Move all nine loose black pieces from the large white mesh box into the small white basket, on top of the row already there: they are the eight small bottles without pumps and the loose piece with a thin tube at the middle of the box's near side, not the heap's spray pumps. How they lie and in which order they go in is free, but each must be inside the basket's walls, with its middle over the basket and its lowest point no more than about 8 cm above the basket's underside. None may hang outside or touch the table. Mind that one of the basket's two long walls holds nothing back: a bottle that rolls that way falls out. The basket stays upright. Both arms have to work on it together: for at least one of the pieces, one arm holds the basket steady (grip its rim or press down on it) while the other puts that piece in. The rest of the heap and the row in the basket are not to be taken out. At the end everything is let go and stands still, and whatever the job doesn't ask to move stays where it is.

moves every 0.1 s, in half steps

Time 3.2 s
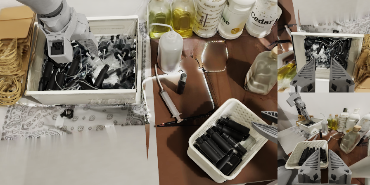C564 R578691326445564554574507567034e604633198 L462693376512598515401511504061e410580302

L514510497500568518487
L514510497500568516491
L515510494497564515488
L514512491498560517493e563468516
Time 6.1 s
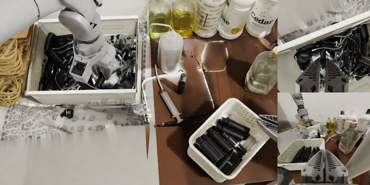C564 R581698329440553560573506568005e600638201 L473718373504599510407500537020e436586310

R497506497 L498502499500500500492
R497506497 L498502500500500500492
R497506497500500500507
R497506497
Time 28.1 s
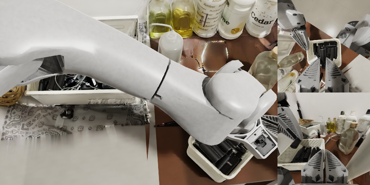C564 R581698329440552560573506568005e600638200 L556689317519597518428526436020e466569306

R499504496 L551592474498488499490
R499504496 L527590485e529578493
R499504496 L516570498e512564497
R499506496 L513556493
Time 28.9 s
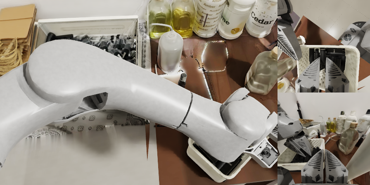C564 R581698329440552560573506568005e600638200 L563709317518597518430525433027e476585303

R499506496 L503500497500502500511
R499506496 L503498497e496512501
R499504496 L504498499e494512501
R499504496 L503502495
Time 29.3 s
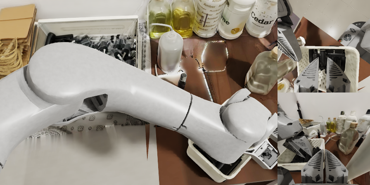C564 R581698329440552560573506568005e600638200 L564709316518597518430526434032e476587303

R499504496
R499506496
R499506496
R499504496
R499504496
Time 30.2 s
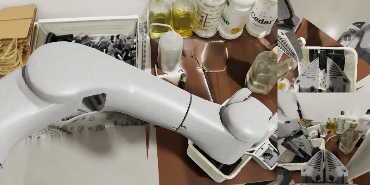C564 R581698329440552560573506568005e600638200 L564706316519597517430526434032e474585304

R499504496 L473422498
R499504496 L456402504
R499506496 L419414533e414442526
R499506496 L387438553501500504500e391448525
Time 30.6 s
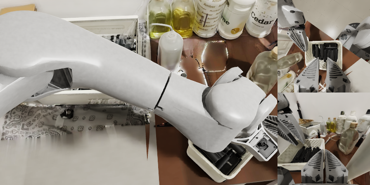C564 R581698329440552560573506568005e600638200 L552690317518597517429525434032e462575307

R499504496 L368470570
R499504496 L368486578501500504500
R499504496 L364498579
R499506496 L366494578501500504500
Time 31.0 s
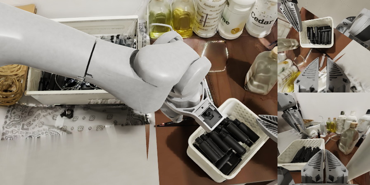C564 R581698329440552560573506568005e600638200 L526688331516597517429523434032e439568309

R499506496 L364494577501498506500
R499504496 L366494576
R499504496 L367494574501500504500e399488470
R499504496 L367494574
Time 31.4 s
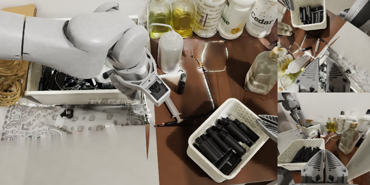C564 R581698329440552560573506568005e600638200 L500688346512598517428521434032e420565304

R499506496 L365498574501500504500
R500506498 L365498574
R499504496 L369504573501500504500
R499504496 L371512573
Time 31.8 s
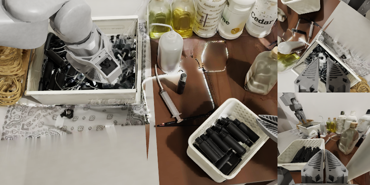C564 R581698329440552560573506568005e600638200 L474689360510598518427519434032e407564298

R499504496 L377522572499500504500
R499506496 L380530569
R499506496 L391536562499500504500
R499504496 L397538559
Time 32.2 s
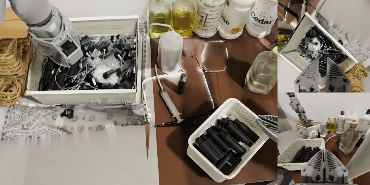C564 R581698329440552560573506568005e600638200 L450694375507598518427517434032e404568297

R499504496 L417534548500502502500
R499504496 L430530537499502502500
R499506496 L451522526
R499506496 L466518520e506524507
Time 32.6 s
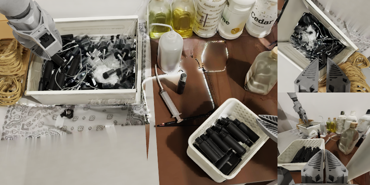C564 R581698329440552560573506568005e600638200 L437699383506598518426516434032e405572299

R499504496 L486510509e499516502
R499504496 L497510495
R499504496 L501504494
R499506496
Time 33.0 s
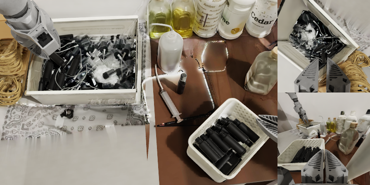C564 R581698329440552560573506568005e600638200 L436700383506598517426516434032e406574300

R500506498
R499504496
R499504496
R499504496
R499506496
R500506498
R499504496 L501520506499492504500
R499504496 L503538514496486507500
R499504496 L508558515496484507500
R499506496 L511568514495488505500
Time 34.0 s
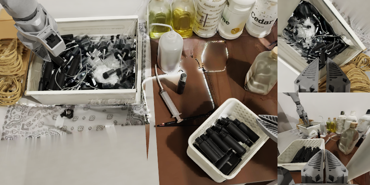C564 R581698329440552560573506568005e600638200 L435708385499599515431511428032e412579303

R499506496 L511560510496494501500
R499504496 L512546506
R499504496 L509534504
R499504496 L507528504
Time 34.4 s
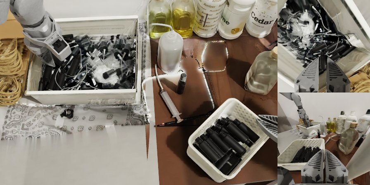C564 R581698329440552560573506568005e600638200 L436716387499599514432510427032e418585306

R500506498 L507516503502500500480
R500506498 L506506501502500500480
R499504496 L502500501500498500491
R499504496 L499498504500498500492
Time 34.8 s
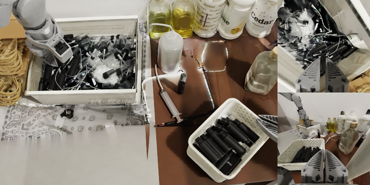C564 R581698329440552560573506568005e600638200 L437718387499599514432510427020e419586306

R499504496 L501498504500500500492
R499506496 L504500499500500498492
R499506496
R499504496
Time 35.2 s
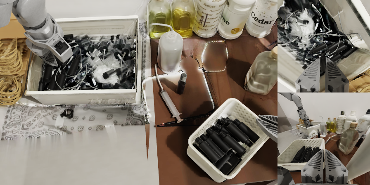C564 R581698329440552560573506568005e600638200 L437718387499599514432510427020e419586306

R499504496
R499504496
R499506496
R500506498
R499504496
R499504496
R499504496 L500478498
R499506496 L501458494
R500506498 L509426488
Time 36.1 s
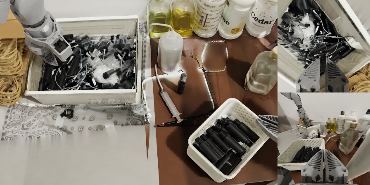C564 R581698329440552560573506568005e600638200 L438713385500599513432510427020e416582305

R499504496 L520406479
R499504496 L553412461504500499490
R499504496 L580428447
R499506496 L594438435503500497490
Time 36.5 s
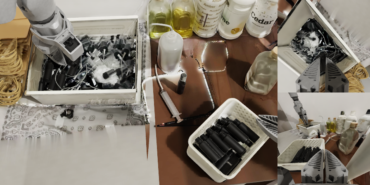C564 R581698329440552560573506568005e600638200 L451699375501599514432511428020e409572301

R499506496 L596440435503502497490
R499504496 L595446433503502497490
R499504496 L597450432
R499504496 L603462431501500498490
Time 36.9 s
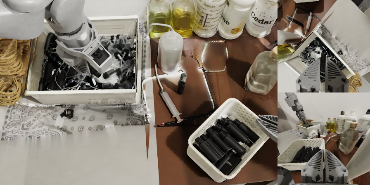C564 R581698329440552560573506568005e600638200 L471689361504599516432514428020e409566299

R499506496 L611470429501502498490
R500506498 L614484424501502498490
R499504496 L618492423501504498490
R499504496 L619500421e577496529
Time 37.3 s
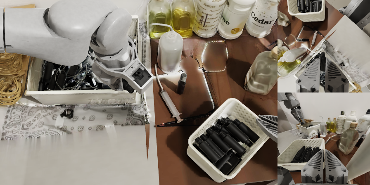C564 R581698329440552560573506568005e600638200 L494685347506598516432516429020e418565304

R499504496 L621502419501502498490e589500529
R499506496 L622500423
R500506498 L619504421501504498490
R499504496 L621506419
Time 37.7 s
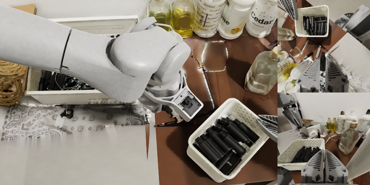C564 R581698329440552560573506568005e600638200 L518685332509598518431519430020e437566308

R499504496 L620506417501504498490
R499504496 L622504416
R499506496 L620504415501502498490
R500506498 L621508419
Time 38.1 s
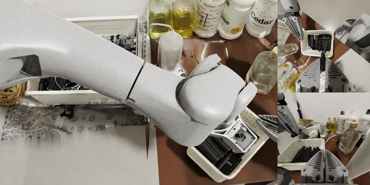C564 R581698329440552560573506568005e600638200 L542685317511598519431521431020e459572308

R499504496 L621512419501504498490
R499504496 L595546441
R499504496 L566578466
R499506496 L534586488
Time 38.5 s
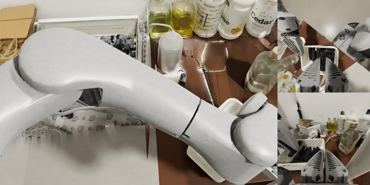C564 R581698329440552560573506568005e600638200 L558696308512597519430522432020e476580303

R500506498 L520576497
R499504496 L509560504
R499504496 L507548503
R499504496 L512530509
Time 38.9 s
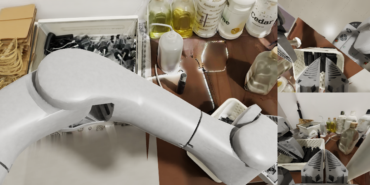C564 R581698329440552560573506568005e600638200 L560707309512598519430522432020e478588301

R499506496 L518518514
R499506496 L513506511502500500515
R499504496 L505502503500500500515
R499504496 L500502500500500500512
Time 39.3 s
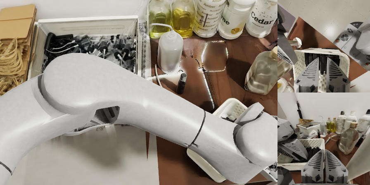C564 R581698329440552560573506568005e600638200 L562708310512597519431522431032e480589300

R499504496
R499506496
R500506498
R499504496
R499504496
R499504496
R499506496
R499506496 L495478497
R500504498 L492458494
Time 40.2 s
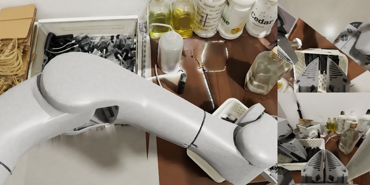C564 R581698329440552560573506568005e600638200 L562706309513597519430522432033e479587301

R499504496 L480424501
R499504496 L464404504
R499504496 L427414529500508502500
R499506496 L394436549501518504500
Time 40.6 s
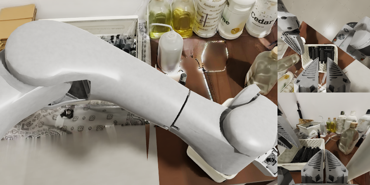C564 R581698329440552560573506568005e600638200 L552691311513598518427521435033e468576305

R500506498 L373466564499524506500
R499504496 L369484571499524506500
R499504496 L368492576499526504500
R499504496 L370492575499526504500
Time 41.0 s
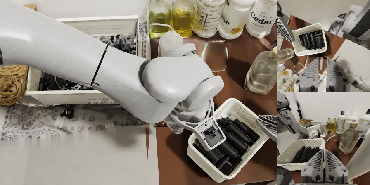C564 R581698329440552560573506568005e600638200 L527689323512598514415517450033e443566308

R499506496 L369492573499526504500
R499506496 L371490571499524504500
R500504498 L369490571499524504500
R499504496 L369490573499526504500
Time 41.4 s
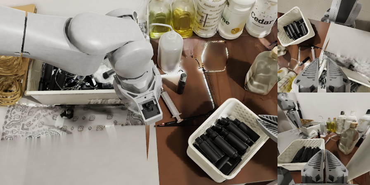C564 R581698329440552560573506568005e600638200 L501688336510599511407513467033e422561304

R499504496 L369494571499526504500
R499504496 L370496569499526504500
R500506498 L374504568499524504500
R500506498 L376514568499524504500
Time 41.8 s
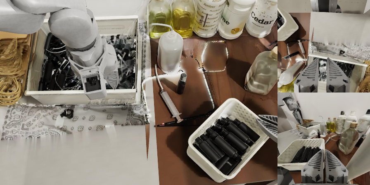C564 R581698329440552560573506568005e600638200 L476689350509599509402510485033e411560300

R499504496 L381526562499524504500
R499504496 L386538555497524503500
R499504496 L394542549497522503500
R499504496 L401544543497520505500e510548516
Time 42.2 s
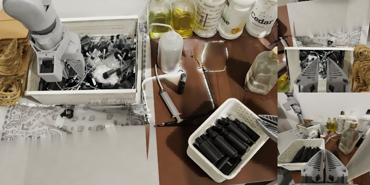C564 R581698329440552560573506568005e600638200 L453696363507599507400507502033e411566301

R500506498 L422538537497516503500e514546517
R500506498 L436538523495514503500
R499504496 L453526517497510503500
R499504496 L470516513498508500500
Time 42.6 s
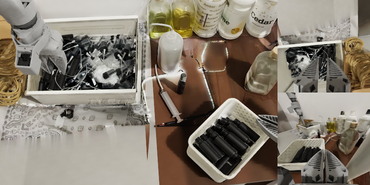C564 R581698329440552560573506568005e600638200 L440702368505600506401505511033e414572303

R499504496 L487508505
R499504496
R500506498
R500506498
R499504496
R499504496
R499504496
R499504496
R499506496 L503522503504502499500
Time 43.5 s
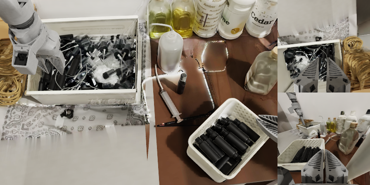C564 R581698329440552560573506568005e600638200 L439703369506600505401505513033e414573304

R500506498 L508544506508506498500
R499504496 L510562506506506499500
R499504496 L510568506504504499500
R500504498 L508554506
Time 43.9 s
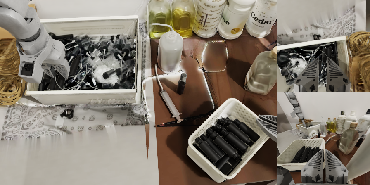C564 R581698329440552560573506568005e600638200 L441714370507599509401505516033e414579304

R499504496 L505538503
R499504496 L501526504
R499506496 L500522502
R500506498 L500520502
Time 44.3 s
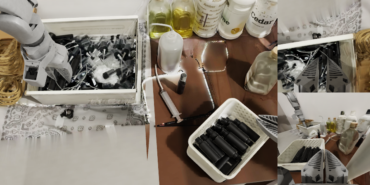C564 R581698329440552560573506568005e600638200 L442719371507599509402505516033e416582305

R499504496 L499520502
R499504496 L496514501500498502479
R499504496 L494508501500498502479
R499504496 L500502500500500500490
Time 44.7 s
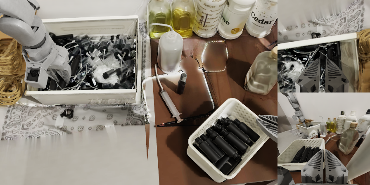C564 R581698329440552560573506568005e600638200 L441721371506599509401505516021e417583306

R500506498 L500502500500500500492
R500506498 L498502500500500500492
R499504496 L498502500500500500492
R499504496
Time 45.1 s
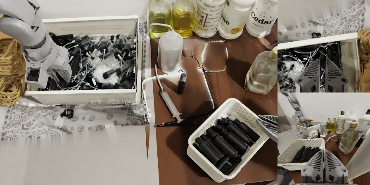C564 R581698329440552560573506568005e600638200 L442721371507599509401505516020e417583306

R499504496
R499504496
R500506498
R500506498
R499504496
R499504496
R499504496
R499504496 L502478501
R500506498 L503456503
R500506498 L513418503501498498490
R499504496 L521394501501496498490
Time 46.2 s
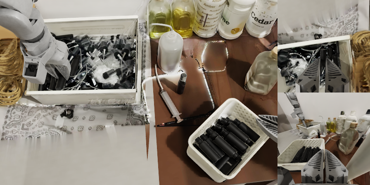C564 R581698329440552560573506568005e600638200 L443712370506599509401505515020e415578304

R499504496 L538380487501488498490
R499504496 L555378473500482498490
R499504496 L578394463501478498490
R500506498 L588412455501474498490e469458474
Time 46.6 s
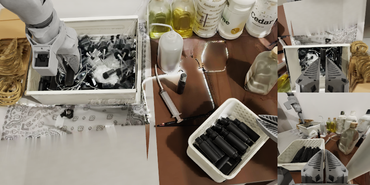C564 R581698329440552560573506568005e600638200 L455691363506599508400506502020e409566300

R500506498 L606444445501472496490e482476484
R499504496 L619470436499472496490
R499504496 L623486430499472496490
R499504496 L628490431499474496490
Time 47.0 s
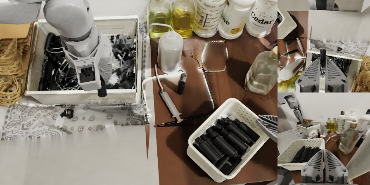C564 R581698329440552560573506568005e600638200 L478686350507599509402508482020e410563300

R499504496 L627496429499474496490
R500506498 L631500427497474497490
R500506498 L628500423497474497490e591484530
R499504496 L628500423497474497490e605482527
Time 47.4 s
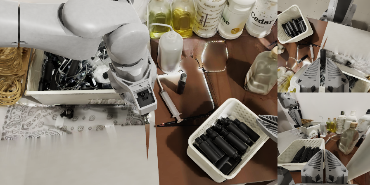C564 R581698329440552560573506568005e600638200 L503686336508599509408510463020e424563305

R499504496 L625496430500474500490
R499504496 L629496429500474498490
R499504496 L629502421497474497490
R500506498 L627504419497474497490
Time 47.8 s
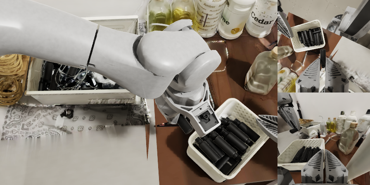C564 R581698329440552560573506568005e600638200 L529685323508599510417512445020e446565308

R500506498 L627506419498474499490e635520489
R499504496 L629506417496474499490e640520476
R499504496 L604534435498480499490
R499504496 L578568445498486499490
